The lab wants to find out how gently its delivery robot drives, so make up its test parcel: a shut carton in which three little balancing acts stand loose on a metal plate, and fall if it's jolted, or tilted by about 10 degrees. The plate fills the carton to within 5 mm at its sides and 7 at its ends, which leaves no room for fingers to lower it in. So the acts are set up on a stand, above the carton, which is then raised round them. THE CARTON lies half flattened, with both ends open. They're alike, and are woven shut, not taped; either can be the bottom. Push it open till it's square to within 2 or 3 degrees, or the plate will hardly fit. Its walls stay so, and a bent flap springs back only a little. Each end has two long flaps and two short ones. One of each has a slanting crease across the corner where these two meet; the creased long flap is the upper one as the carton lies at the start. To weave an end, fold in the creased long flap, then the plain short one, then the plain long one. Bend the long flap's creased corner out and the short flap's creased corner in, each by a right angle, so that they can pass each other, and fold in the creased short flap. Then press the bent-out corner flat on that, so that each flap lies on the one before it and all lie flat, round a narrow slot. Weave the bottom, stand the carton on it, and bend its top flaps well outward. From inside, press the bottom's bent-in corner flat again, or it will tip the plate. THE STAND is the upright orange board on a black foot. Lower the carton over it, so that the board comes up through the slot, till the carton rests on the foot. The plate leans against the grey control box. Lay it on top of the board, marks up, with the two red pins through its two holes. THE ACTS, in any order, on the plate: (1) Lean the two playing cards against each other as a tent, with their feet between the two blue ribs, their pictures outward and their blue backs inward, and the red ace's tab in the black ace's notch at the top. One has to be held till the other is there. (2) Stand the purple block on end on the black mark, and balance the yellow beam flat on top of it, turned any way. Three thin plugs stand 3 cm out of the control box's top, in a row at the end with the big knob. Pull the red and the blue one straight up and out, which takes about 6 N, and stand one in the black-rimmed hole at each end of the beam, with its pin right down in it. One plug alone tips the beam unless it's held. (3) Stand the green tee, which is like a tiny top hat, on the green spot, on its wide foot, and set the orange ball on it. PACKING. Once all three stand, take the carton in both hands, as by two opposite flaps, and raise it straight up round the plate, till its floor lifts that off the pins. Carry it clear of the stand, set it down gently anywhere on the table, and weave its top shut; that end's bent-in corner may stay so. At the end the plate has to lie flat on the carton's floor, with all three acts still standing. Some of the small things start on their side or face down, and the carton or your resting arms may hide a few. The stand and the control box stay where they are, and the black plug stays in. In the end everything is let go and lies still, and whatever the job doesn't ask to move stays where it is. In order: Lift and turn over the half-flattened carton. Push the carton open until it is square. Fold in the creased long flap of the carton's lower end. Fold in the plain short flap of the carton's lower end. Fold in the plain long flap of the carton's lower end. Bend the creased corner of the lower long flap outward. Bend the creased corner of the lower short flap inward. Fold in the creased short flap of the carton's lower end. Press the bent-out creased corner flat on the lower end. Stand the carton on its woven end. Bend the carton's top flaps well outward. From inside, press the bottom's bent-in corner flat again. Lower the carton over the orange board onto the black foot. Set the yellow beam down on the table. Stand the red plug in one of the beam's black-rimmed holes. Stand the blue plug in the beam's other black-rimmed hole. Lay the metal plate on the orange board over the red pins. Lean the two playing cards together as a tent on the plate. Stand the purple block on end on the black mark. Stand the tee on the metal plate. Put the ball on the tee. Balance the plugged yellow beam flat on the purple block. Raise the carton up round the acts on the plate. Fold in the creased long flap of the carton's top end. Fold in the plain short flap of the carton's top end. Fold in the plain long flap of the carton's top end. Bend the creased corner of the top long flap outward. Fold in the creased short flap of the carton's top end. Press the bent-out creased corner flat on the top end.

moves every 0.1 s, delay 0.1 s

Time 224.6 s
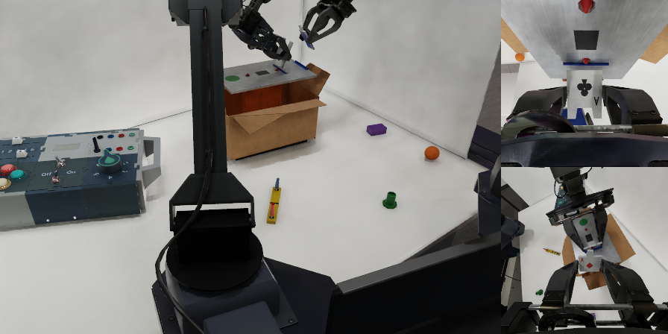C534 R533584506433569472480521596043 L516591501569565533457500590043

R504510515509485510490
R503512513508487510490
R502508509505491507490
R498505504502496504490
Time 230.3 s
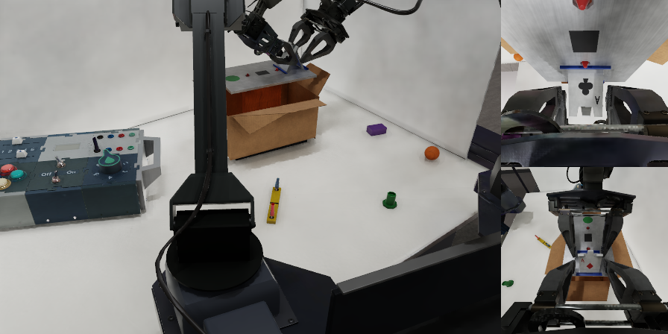C534 R528594508431562463456504589057 L519594502571563532459500591058

R534462517502502498500 L466456486500497500500
R538477512505503493490 L465465485498492497471
R539497504508502488490 L467480485496488495471
R533510499508502487494 L474492487495487494483
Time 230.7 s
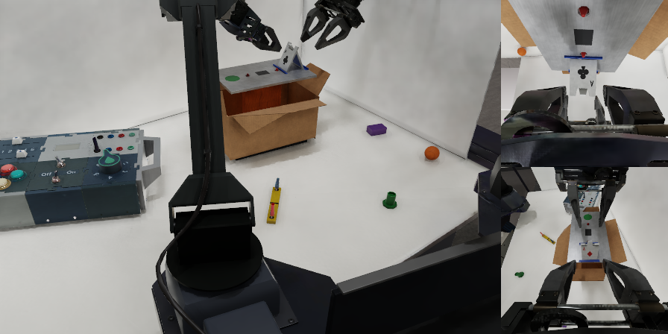C534 R540588512435568466458505591048 L507585498570562535452504588031

R531519496507502486500 L476496489495487494500
R533522496508502485500 L477499489495486494500
R532521496508501486500 L478500490495487494500
R532522495508501486500 L476500490495486494500
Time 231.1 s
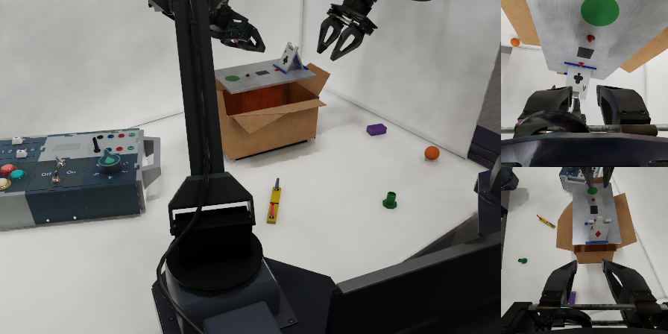C534 R548595511446579472461506592048 L501586495568561541441513580029

R533525495508501485500 L475501489494485493500
R532523496508501486500 L477501490495486494500
R532523495507501485500 L476502489495486494500
R534525495507501485500 L476502489495486494500
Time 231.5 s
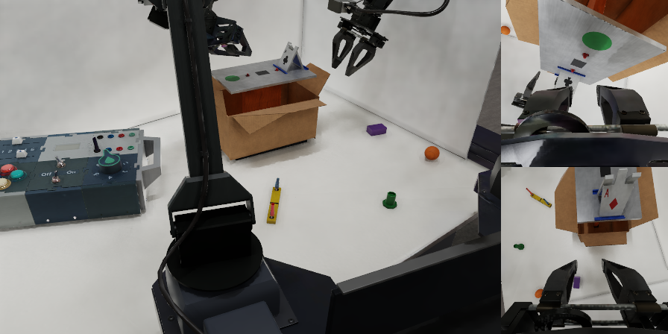C534 R557604509460589479463505593048 L493588492565559547430523568029

R531524495507501486500 L477502489495487494500
R531523494507501486500 L476503489494487494500
R532525493507501484500 L476504489494486494500
R529523493507500485500 L477503489495487494500
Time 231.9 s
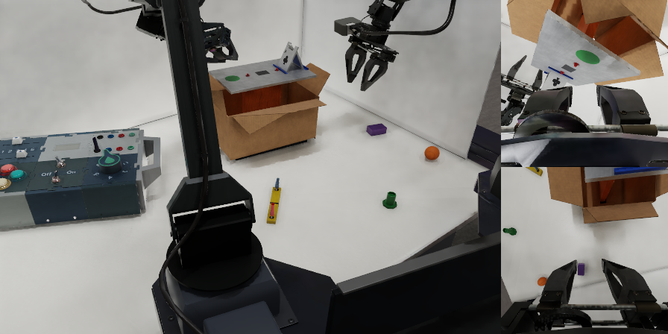C534 R569615508477597488467504594048 L484590489561558553422534552029

R528525494507500486500 L477502489495486494500
R529527494507500486500 L476503489494486494500
R529527494506500486500 L477504489495487495500
R522532497505499489500 L478504489495487495500
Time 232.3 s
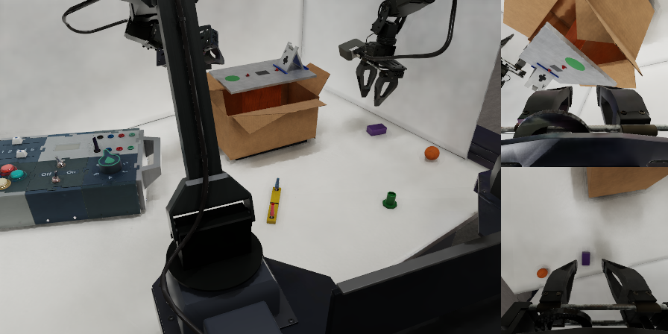C534 R577623507491600495469502595048 L478592486557558558418542538029

R515537499503499493500 L478504489495487495500
R512544500501499494500 L478504489494487494500
R509534498500499496500 L484503492496491496500
R507520496499499497500 L479503490495489495500
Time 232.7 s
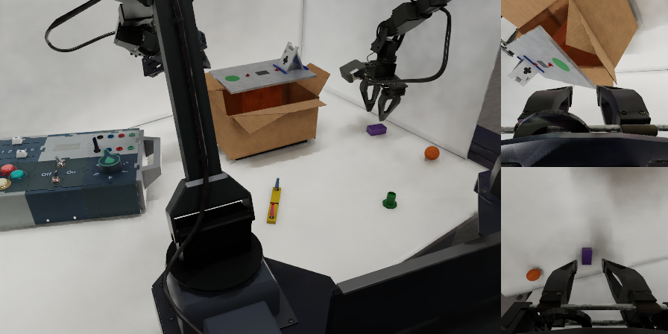C534 R581634508499600500470500595048 L471593483552559562416550522029

R506509495 L474506487493485493500
R506506495 L467507485492481492500
R505506495 L464509484491480492500
R505506495 L468507485492482493500
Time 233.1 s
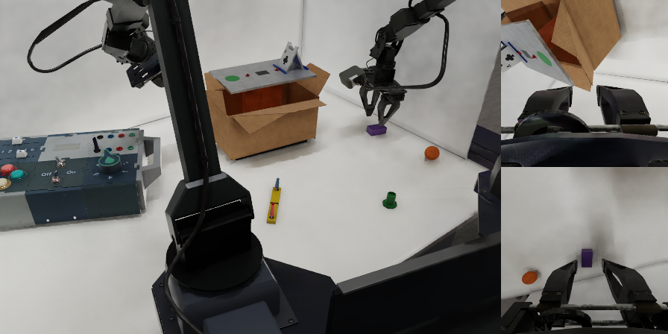C534 R581636508500600500470500595048 L462596480545560566419559502029

R505506495 L473507486493484494500
R504504497 L478506488494487496500
R503503498 L486504491497493498500
R502501499 L489503492497494498500
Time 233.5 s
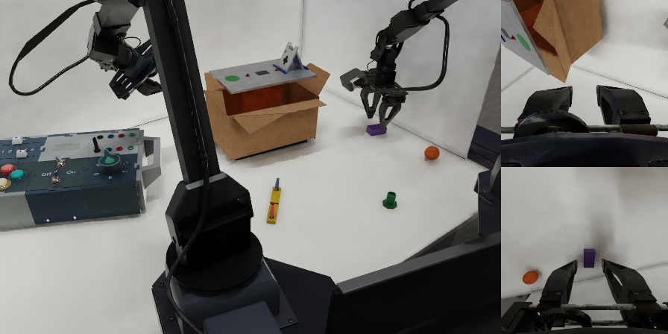C534 R582637507501600499469501595048 L453598477537563568425564482029

L489503492497494497500
L489503492497494498500
L489503492497495499500
L490503492497495499500
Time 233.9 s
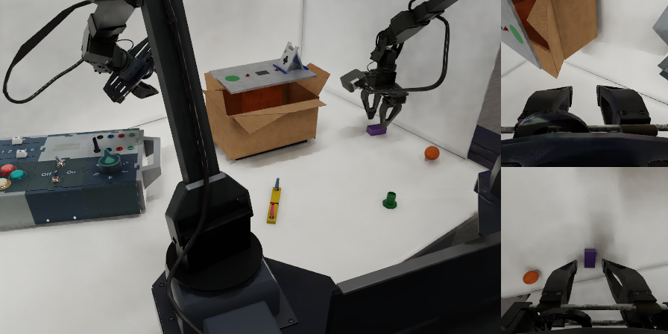C534 R583637507501600499469502595048 L450599475535564569429566475029

L490502492498495499500
L490502493498495499500
L492502493498496499500
L496502494
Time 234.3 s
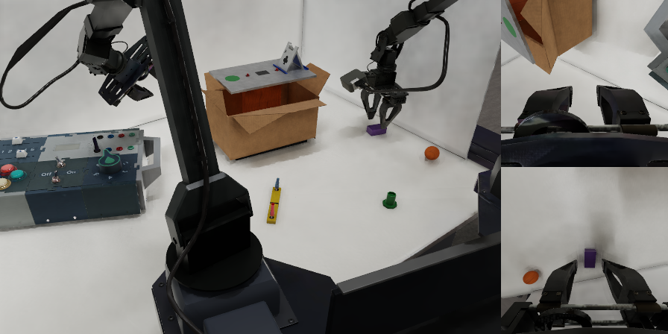C534 R583637507501600499469502595048 L447600474532565569432566470029

L498501495
L498500496
L498500496
L498500496
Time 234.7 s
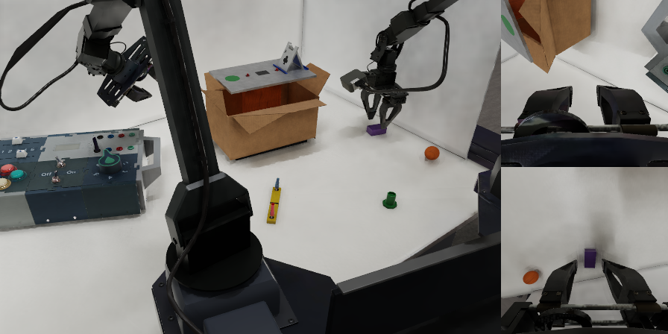C534 R583637507501600499469502595048 L447600474532565569432567469029

L499500497
L499501498
hold
hold
